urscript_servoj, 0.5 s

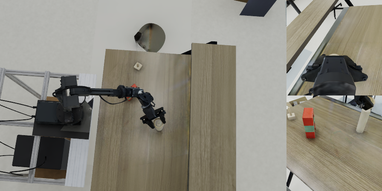R joints 11 5 25 -64 50 124, 367 -37 129, 51 -61 -60, -85 -42 -30, 39. Camera 318 -226 1323, -1 24 -97, 100 5 0
servoj([0.1987, 0.0959, 0.4376, -1.1183, 0.8702, 2.1616])
rq_move(56)

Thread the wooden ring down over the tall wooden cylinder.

servoj([0.1931, 0.0943, 0.4688, -1.1666, 0.8706, 2.2052])
rq_move(112)
